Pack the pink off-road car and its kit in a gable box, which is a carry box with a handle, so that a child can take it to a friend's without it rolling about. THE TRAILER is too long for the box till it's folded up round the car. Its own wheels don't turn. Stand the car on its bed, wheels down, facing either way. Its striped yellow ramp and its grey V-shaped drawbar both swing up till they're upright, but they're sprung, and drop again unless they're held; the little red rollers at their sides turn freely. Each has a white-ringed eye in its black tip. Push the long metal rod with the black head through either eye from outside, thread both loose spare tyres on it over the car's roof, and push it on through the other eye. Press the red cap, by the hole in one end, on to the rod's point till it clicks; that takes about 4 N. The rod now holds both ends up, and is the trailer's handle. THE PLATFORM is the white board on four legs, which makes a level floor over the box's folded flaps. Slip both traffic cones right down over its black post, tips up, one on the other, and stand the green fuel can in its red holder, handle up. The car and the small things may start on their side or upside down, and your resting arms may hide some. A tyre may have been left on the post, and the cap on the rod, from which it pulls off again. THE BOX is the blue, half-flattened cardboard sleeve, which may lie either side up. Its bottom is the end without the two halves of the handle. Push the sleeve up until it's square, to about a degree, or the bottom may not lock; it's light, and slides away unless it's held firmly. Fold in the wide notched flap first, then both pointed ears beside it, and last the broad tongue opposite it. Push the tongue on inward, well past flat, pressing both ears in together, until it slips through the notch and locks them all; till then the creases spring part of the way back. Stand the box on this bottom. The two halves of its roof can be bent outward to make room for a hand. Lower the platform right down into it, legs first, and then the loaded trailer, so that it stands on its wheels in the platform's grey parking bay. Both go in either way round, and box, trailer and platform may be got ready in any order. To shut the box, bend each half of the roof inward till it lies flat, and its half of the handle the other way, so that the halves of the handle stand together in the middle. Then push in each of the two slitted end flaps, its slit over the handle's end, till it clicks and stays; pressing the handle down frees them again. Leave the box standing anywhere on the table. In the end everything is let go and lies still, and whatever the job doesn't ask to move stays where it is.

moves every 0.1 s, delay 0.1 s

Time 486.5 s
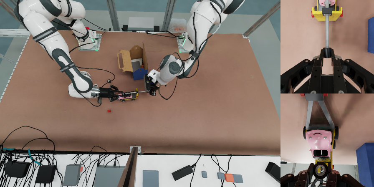C572 R465710318586550508491500600032e371599394 L517711323468595497488499599020e598587406

R498501503
R498501503
R498501502
hold
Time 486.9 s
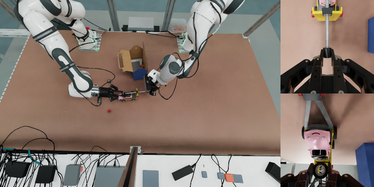C572 R465710319586550508491500600032e371599394 L517711323468595497488499599020e598587406

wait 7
R501500499
R502501497
R503501498
R505500498
R506500498
R507500498
R509500498
R510501498
R510501497
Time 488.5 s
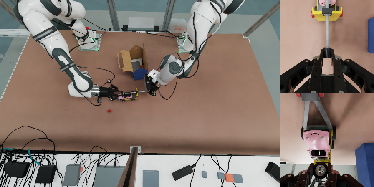C572 R465711319586550508491500600032e371599394 L517711323468595497488499599020e598587406

R510501497
R510501496
R510501496
R511501495
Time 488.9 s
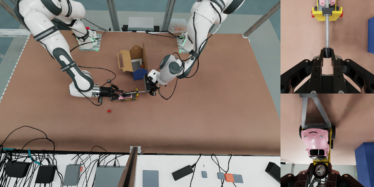C572 R466710320586550509490500600032e372599394 L517711323468595497488499599020e598587406

R512501495
R513501495
R513500495
R512500494
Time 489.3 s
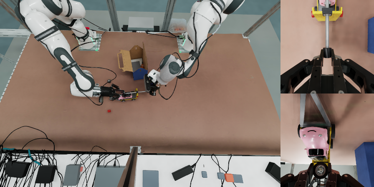C572 R468711320586550509490500600032e372599394 L517711323468595497488499599020e598587406

R510500493
R508500493
R508500493
R508501494
R508501494
R508501494
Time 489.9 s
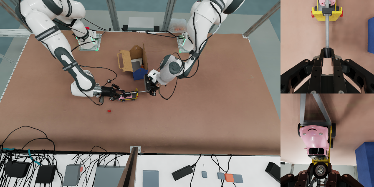C572 R468710320586551508490500600032e373599394 L517711323468595497488499599020e598587406

R508501495
R506502497
R504503498
R501503499
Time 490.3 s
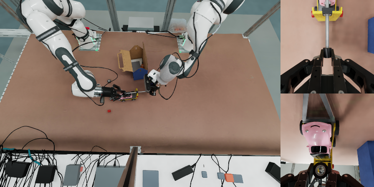C572 R470710319586550508491500600032e373600394 L517711323468595497488499599020e598587406

R498502499
R497501500
R497500500
R497499501
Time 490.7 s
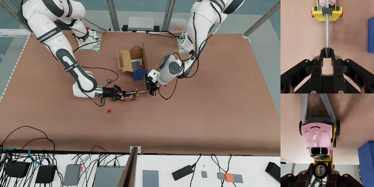C572 R471711318586550508491500600032e373601393 L517711323468595497488499599020e598587406

R497499501
R497500501
R497500501
R497500501
R497500501
R498500502
R499500502
R499500502
R499500503
R503500503
R508500503
R512499504
R516499504
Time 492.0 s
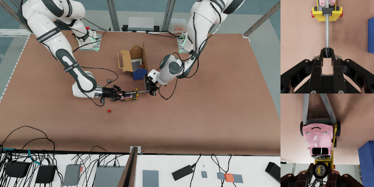C572 R471711318586550508491500600032e373601393 L517711323468595497488499599020e598587406

R514500503
R510500500
R507500498
R505500498
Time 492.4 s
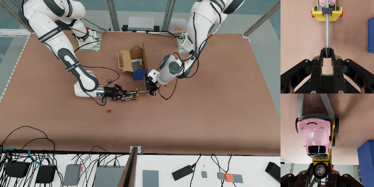C572 R473711320586550509490500600032e374601393 L517711323468595497488499599020e598587406

R505500498
R505500498
R505500498
R504500498
R503500498
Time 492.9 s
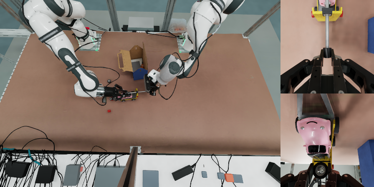C572 R474711320586550508490500600032e375601393 L517711323468595497488499599020e598587406

R502500498
hold
R500501499500501500520
R500501499500501500520
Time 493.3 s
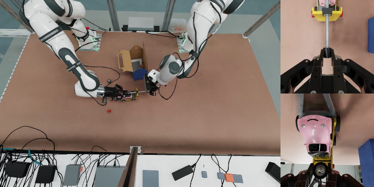C572 R474710319586550508491500600032e375601393 L517711323468595497488499599020e598587406

R500501499500500500520
R501501500500500500516
hold
hold
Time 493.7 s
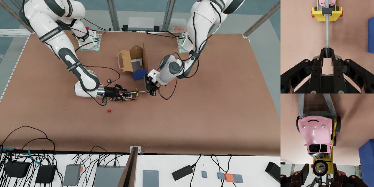C572 R474710319586551508491500600052e375601394 L517711323468595497488499599020e598587406

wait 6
R495486500
R490472499
R477457501
R463445505499499500500
R462454512492493501500
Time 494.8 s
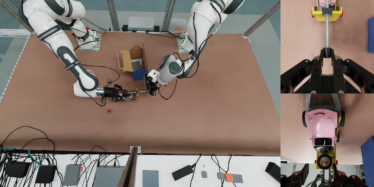C572 R474705316586550506493501600052e375599395 L517711323468595497488499599020e598587406

R464470520486488502500
R470488527481484504500
R475499530478482504500
R477504530477481504500
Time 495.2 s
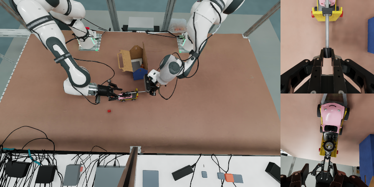C572 R467696316586551505486514598052e371592400 L517711323468595497488499599020e598587406

R476504528476481505500
R475504527476481505500
R474503526476481505500
R474503526476480505500
